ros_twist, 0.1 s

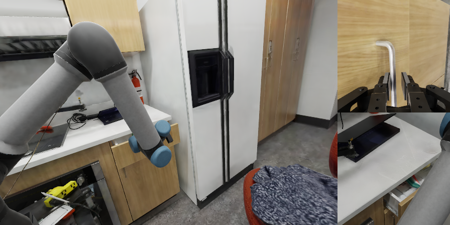R 599 211 -111, 16 69 -70, -17 -68 -71, 17. Camera 190 -450 355, 63 71 -32, 71 -69 -13

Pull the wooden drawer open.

twist: {linear: {x: -0.057, y: -0.244, z: 0.003}, angular: {x: 0.00, y: 0.00, z: 0.00}}
gripper: {position: 0.017}
